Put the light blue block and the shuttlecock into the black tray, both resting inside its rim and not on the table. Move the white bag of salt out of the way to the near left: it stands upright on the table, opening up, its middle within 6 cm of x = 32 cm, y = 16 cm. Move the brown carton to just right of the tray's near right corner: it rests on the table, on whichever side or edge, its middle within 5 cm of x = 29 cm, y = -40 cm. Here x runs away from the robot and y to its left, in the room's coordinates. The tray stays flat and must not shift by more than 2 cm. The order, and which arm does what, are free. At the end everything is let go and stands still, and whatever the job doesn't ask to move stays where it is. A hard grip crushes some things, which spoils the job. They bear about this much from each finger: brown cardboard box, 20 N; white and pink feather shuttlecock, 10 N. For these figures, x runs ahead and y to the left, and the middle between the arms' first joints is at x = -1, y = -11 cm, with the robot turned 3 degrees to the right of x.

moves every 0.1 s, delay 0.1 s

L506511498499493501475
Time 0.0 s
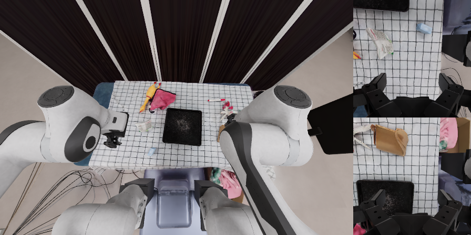C568 R561637285501600500494500400085e557553167 L433639286499600500496500400085e432554169

L511522495499485503475
L516532493498478504476
L519540492497475504490
L520543492497474503500
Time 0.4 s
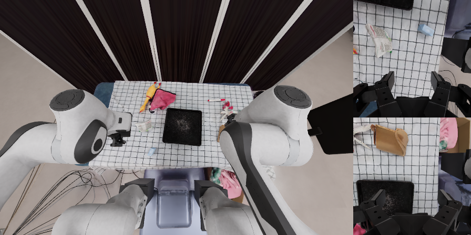C568 R561637285501600500494500400085e557553167 L436643285496600499509500400060e434554169

L519543493496474503500
L519543493496474503500
L519542494496473503500
L520542494496473503500
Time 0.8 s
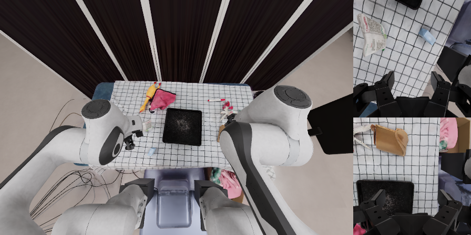C568 R561637285501600500494500400085e557553167 L442654282492600496534499406060e437552173

L520542493496473503500
L520542493496473503500
L520542493496473503500
L520543493496473503500
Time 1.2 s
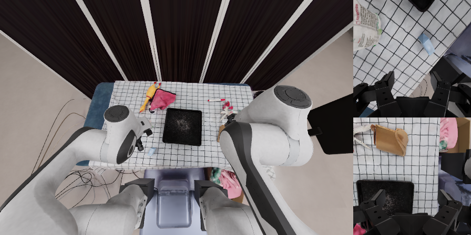C568 R561637285501600500494500400085e557553167 L448665280489599491557499418060e440550180

L520543493496473502500
L519541493496475502500
L518537493496478502500
L516532494496481501500
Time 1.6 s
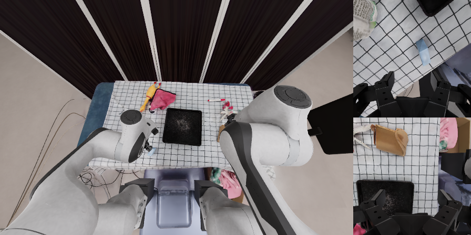C568 R561637285501600500494500400085e557553167 L453675278488598486576500435060e443547190

L512523496497486500500
L510519497498488500500
L509516498498489500500
L510515498498489500500
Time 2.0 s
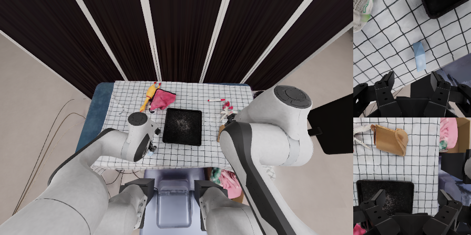C568 R561637285501600500494500400085e557553167 L456681277488598483584501445060e443546197

L510515498498490500500
L510515498498491499500
L510515498498491499500
L510515498498491499500
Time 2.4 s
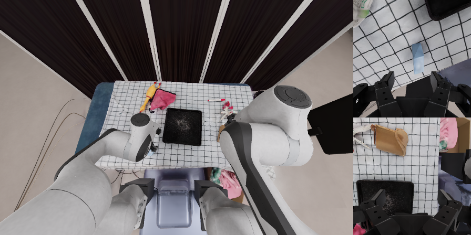C568 R561637285501600500494500400085e557553167 L457684276488598482587502451060e444546200

L509512499498492499500
L508510499498494499500
L507507500498496499500
L506506500498496499500
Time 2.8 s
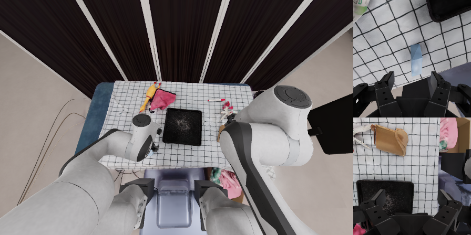C568 R561637285501600500494500400085e557553167 L458686276488597481589502455060e444546202

L506505501498497499500
L506505500498497499500
L505505500498498498500
L504504500
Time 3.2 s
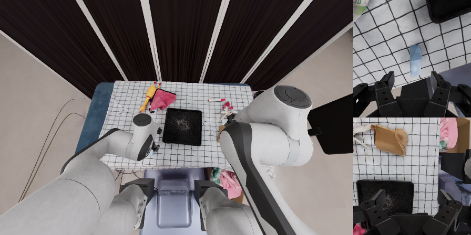C568 R561637285501600500494500400085e557553167 L459687276489597480590502457060e444546204

L502503500
hold
hold
hold
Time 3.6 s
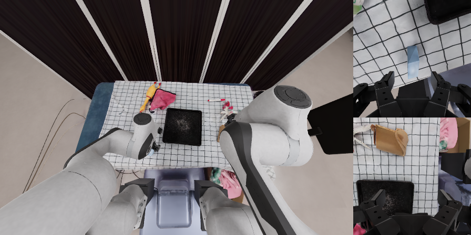C568 R561637285501600500494500400085e557553167 L460688276490597478591500458060e443546206

L499498500
L499498500
L499498500
L499498500
L499498500
L499498499
L499498499
L499498499
L499498499
L499498499
L499498499
L499499499
hold
L499500498
L499500498
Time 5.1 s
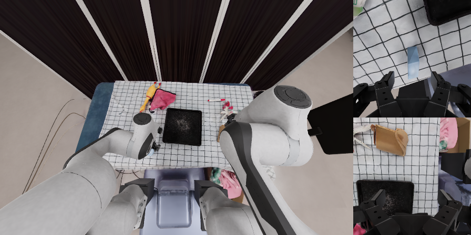C568 R561637285501600500494500400085e557553167 L460687276490597479591500458060e443546206

L499500498
L499500498
L499500498
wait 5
L499515497500498500500
L499529493500497500500
L499531494500496500500
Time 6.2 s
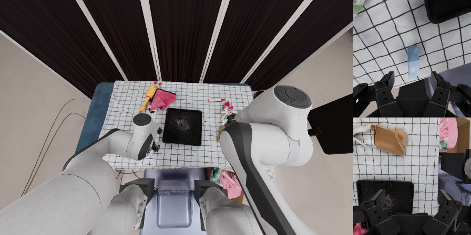C568 R561637285501600500494500400085e557553167 L459688275490597479591500458060e443546206

L500541492500496500500
L501548493499497500500
L502542496
L504538497
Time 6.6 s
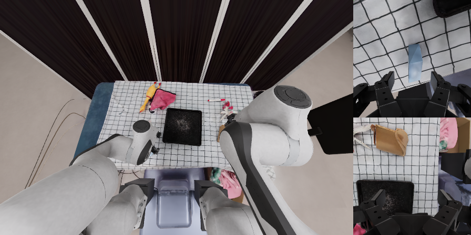C568 R561637285501600500494500400085e557553167 L457696272490598481591502459060e443546211

L505532500
L505525502
L505520503
L506515504
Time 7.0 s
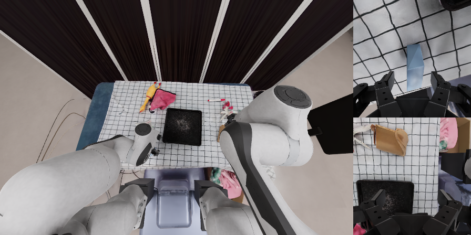C568 R561637285501600500494500400085e557553167 L457703270490597480591501459060e441547221

L505512505
L505510506
L505510506
L505510506
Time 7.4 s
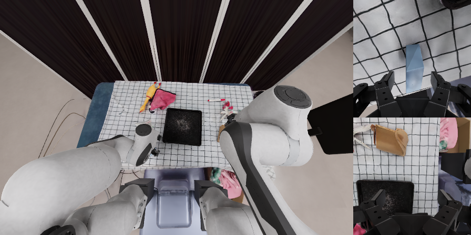C568 R561637285501600500494500400085e557553167 L457704270490597479591501459060e441547223

L505510506
L505509504499499499460
L505508501498499499460
L504506499498500499460
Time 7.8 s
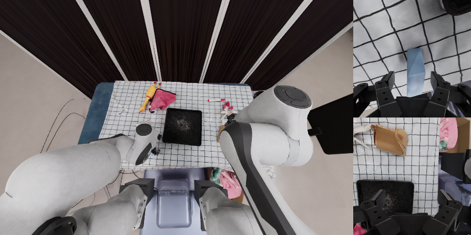C568 R561637285501600500494500400085e557553167 L457706272490598480592501460053e440548225

L503504499499500500460
L501501499500500500469
L500499499500500501481
L500498499500500501485
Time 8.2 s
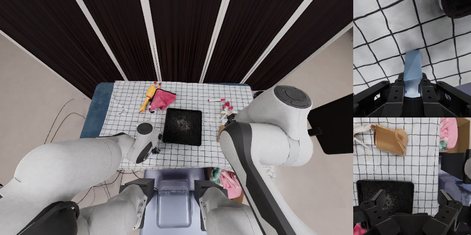C568 R561637285501600500494500400085e557553167 L458707272491597479592500461016e439549229

L500498499500500501485
L499498499500501501485
L499498499
L499498499
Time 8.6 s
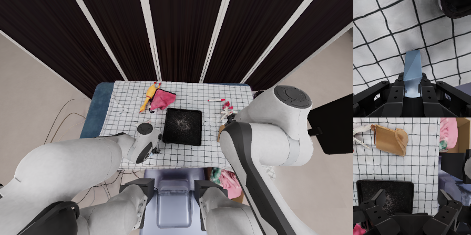C568 R561637285501600500494500400085e557553167 L459707272491597479592500461015e439549229

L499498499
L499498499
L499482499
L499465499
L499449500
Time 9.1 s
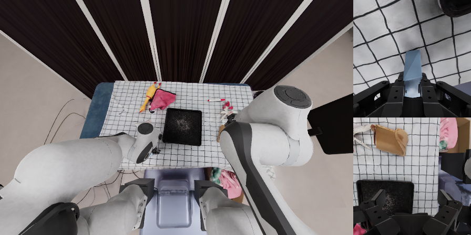C568 R561637285501600500494500400085e557553167 L459706271491597477592500461015e440548227

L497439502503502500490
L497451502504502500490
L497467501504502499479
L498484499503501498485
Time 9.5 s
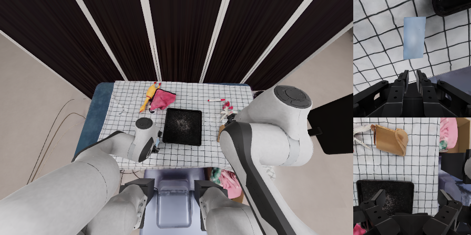C568 R561637285501600500494500400085e557553167 L459693272488597477592502461009e443546211

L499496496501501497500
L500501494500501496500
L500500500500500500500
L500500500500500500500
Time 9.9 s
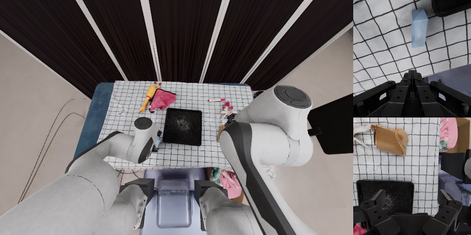C568 R561637285501600500494500400085e557553167 L458690272488597478592503461002e444546205

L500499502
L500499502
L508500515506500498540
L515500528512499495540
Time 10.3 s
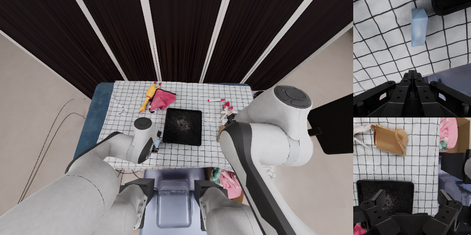C568 R561637285501600500494500400085e557553167 L458690272488597478592503461002e444546205

L522501539516499492540
L527503542517498491535
L523517532513499492523
L519530521508499494512
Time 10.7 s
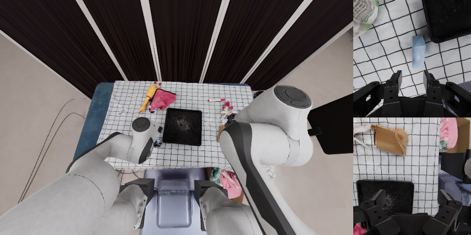C568 R561637285501600500494500400085e557553167 L463689283494600495593504462042e444546207

L514532510503498496500
L509534504500498497500
L506531503
L505528504
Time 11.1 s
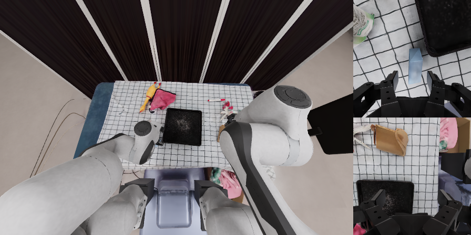C568 R561637285501600500494500400085e557553167 L465696286497600500593503463048e443547217

L505524504
L506519505
L506516506
L505514507
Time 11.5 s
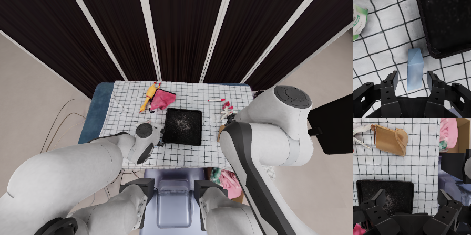C568 R561637285501600500494500400085e557553167 L465702285497600500593503463048e440548226

L505514507
L506514507
L507513506
L508512505
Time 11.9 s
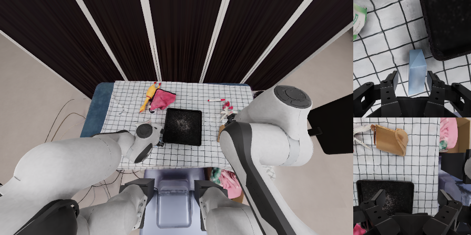C568 R561637285501600500494500400085e557553167 L465705286497600500593503463048e439549230

L508510505
L508508505
L508506505
L507505506
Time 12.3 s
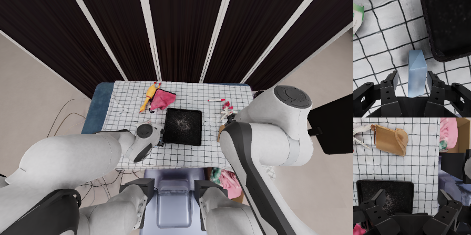C568 R561637285501600500494500400085e557553167 L465706286497600500593502463048e438550232

L507505506
L507505505
L506505504500500499471
L505505503500500499471
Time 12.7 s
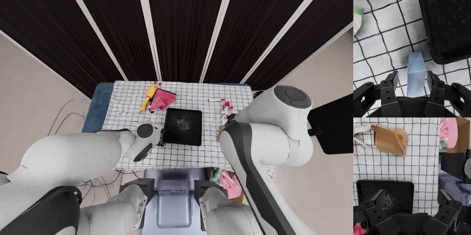C568 R561637285501600500494500400085e557553167 L466706287498600500593502463048e438550233

L503503502500500499472
L501501501500500500486
hold
L499498500
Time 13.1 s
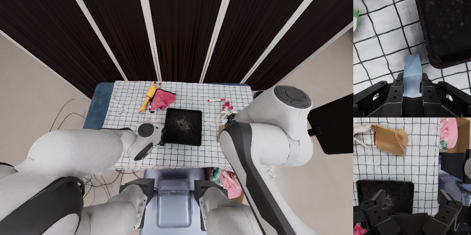C568 R561637285501600500494500400085e557553167 L467708287499600500593501464019e437551236

L499498499
L499498499
L499498499
L499498499
L498498499
L498498500
L498498500
L498498500
L498498500
L498498500
L498498500
L498498500
L498498499
L498499499
hold
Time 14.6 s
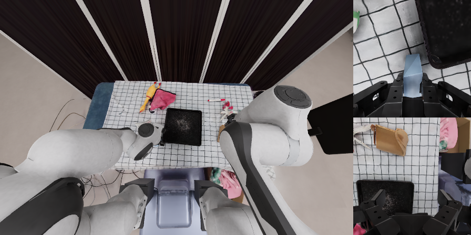C568 R561637285501600500494500400085e557553167 L467708287499600500593501463019e437551236

hold
hold
hold
hold
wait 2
